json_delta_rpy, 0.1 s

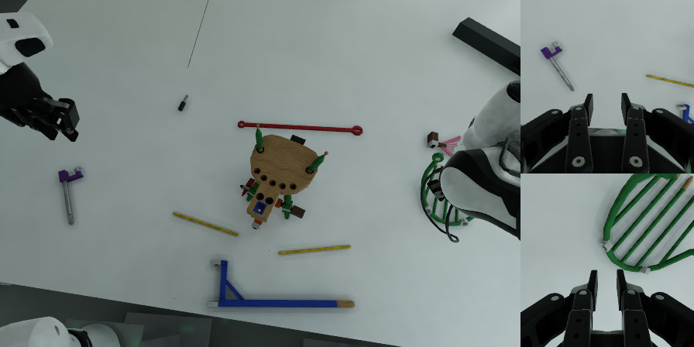R 465 -408 125, -2 -19 -98, 39 -91 17, 22. L 391 417 312, 0 0 -100, 5 -100 0, 38. Camera 140 8 756, 45 5 -89, 14 -99 1

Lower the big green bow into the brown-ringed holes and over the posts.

{"right": {"position": {"x": 6.6, "y": -9.5, "z": -4.8}, "rotation": {"roll": 1.4, "pitch": -1.4, "yaw": -3.8}, "grip": 0.26}}
